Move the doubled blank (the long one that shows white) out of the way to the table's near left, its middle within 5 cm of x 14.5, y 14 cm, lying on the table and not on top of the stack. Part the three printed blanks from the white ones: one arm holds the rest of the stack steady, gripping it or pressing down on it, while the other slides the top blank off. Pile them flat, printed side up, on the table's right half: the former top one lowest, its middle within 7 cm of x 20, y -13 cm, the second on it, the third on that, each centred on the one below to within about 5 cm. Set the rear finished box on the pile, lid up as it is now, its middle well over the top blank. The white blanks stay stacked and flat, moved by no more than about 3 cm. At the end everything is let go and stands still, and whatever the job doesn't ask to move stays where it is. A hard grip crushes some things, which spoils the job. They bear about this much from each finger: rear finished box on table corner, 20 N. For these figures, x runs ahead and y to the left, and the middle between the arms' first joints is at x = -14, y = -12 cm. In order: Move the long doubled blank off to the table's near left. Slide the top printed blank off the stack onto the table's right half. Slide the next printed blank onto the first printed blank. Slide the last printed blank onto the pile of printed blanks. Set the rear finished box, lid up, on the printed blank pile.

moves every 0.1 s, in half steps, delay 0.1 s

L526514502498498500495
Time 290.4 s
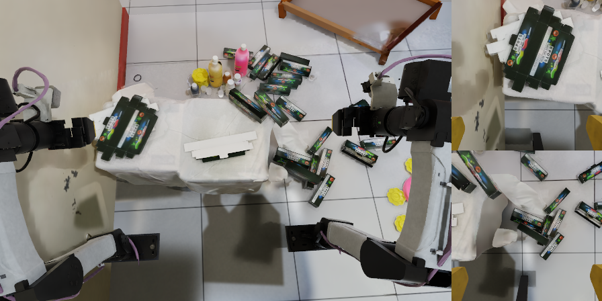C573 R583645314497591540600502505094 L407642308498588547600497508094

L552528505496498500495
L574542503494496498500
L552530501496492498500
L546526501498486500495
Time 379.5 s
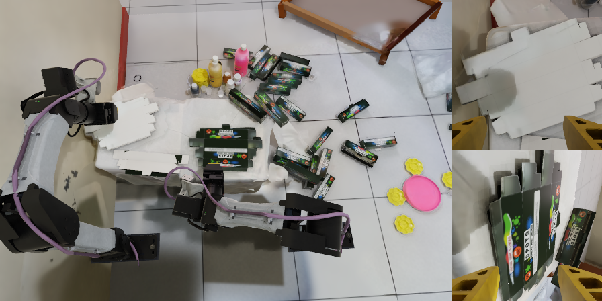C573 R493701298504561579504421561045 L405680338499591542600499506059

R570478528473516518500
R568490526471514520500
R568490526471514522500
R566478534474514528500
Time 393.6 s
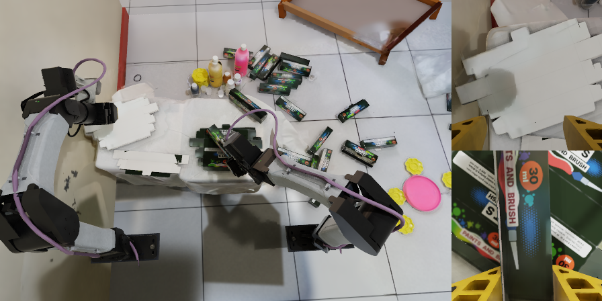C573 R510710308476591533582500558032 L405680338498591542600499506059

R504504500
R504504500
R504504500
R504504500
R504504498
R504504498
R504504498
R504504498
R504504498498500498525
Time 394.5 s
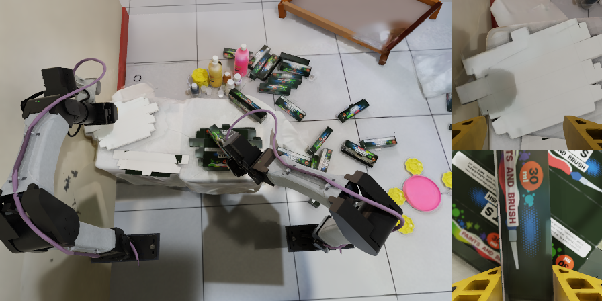C573 R510710308477591534582500557032 L405680338498591542600499506059

R504504498498500498525
R502498498500498500514
R496490502
R494488502
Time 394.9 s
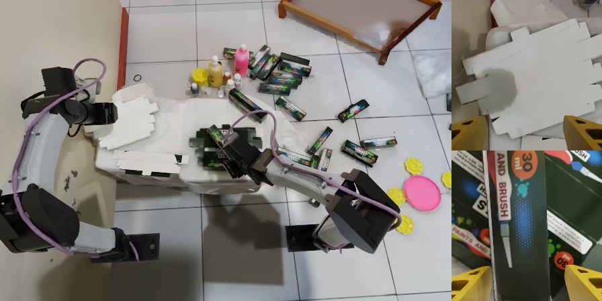C573 R512712308479592532582498557055 L405680338498591542600499506059

R494488502
R494488502
R494488502
R500472496
R503458490
R509448483
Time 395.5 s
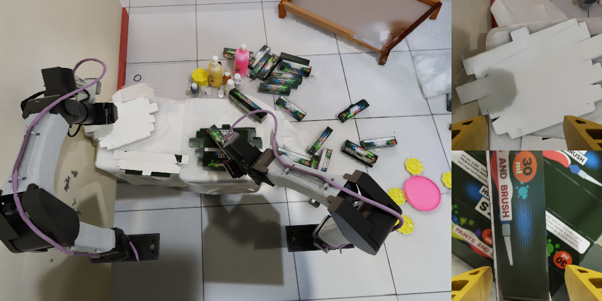C573 R511710308478592533582499557055 L405680338498591542600499506059

R515450477
R528446472
R538436470
R550422469
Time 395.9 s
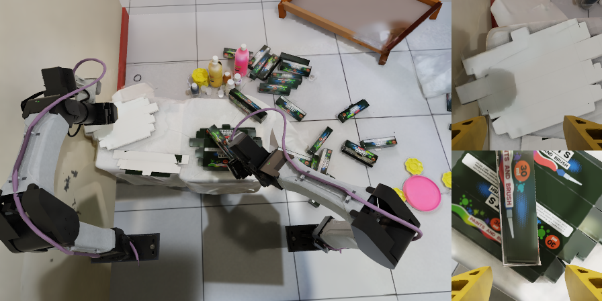C573 R515702305477591535582499557055 L405680338498591542600499506059

R558416470
R564412472494500496500
R564414472494498496500
R545444475492496497500
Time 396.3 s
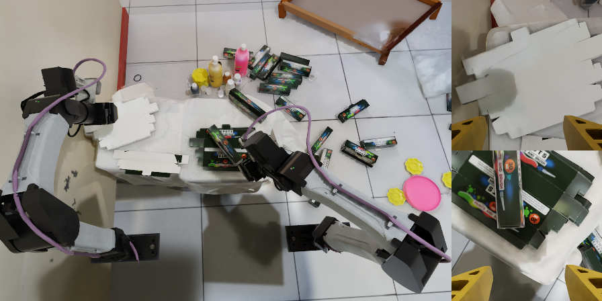C573 R523688301476590536583499556055 L405680338498591542600499506059

R525474480492496495500
R509498485492496495500
R501502492494496496500
R496498498
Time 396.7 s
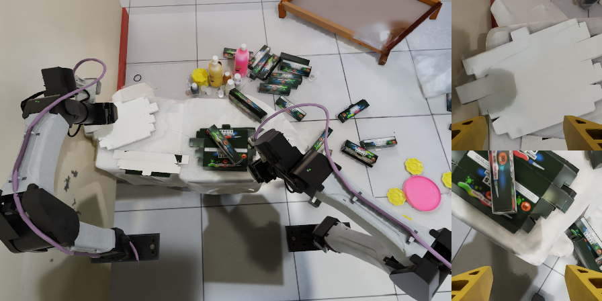C573 R528683299477591535583499556055 L405680338498591542600499506059

R494496500
R494496500
R494496502
R496498502
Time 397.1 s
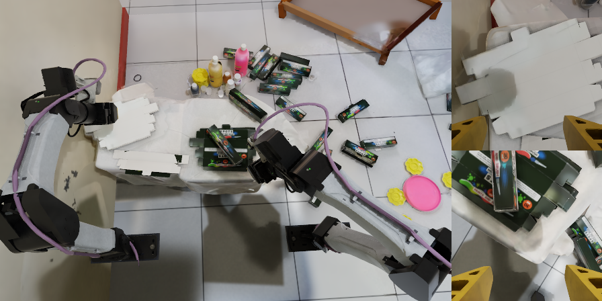C573 R528683298477591533582499558055 L405680338498591542600499506059

hold
hold
hold
hold
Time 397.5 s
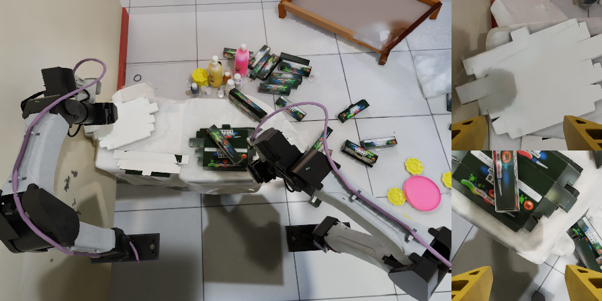C573 R527682298477592533581500558055 L405680338498591542600499506059

hold
hold
hold
hold
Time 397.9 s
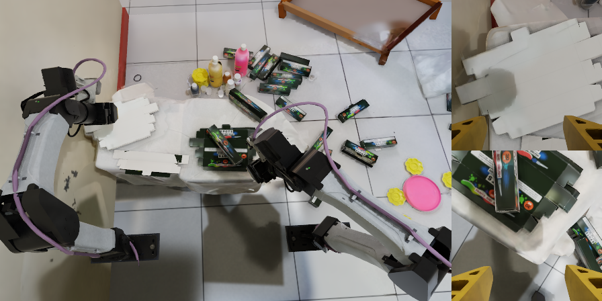C573 R527682299477592533581500558055 L405680338498591542600499506059

hold
hold
hold
hold
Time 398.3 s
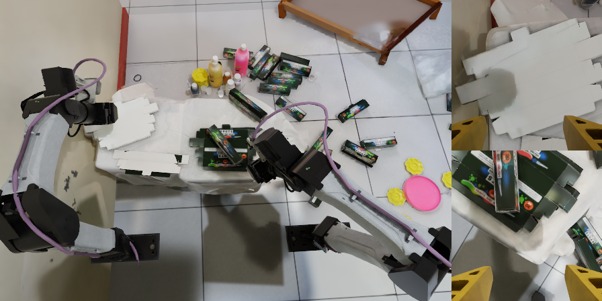C573 R527682299477592533581500558055 L405680338498591542600499506059

hold
hold
hold
hold
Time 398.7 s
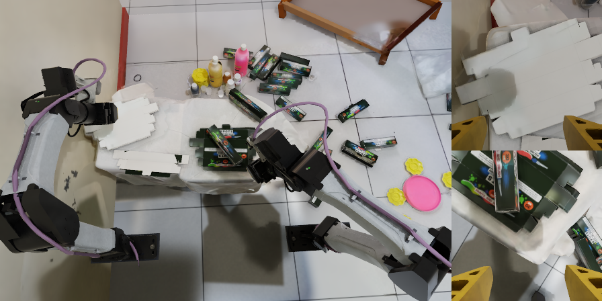C573 R527682299477592533582500558055 L405680338498591542600499506059

done
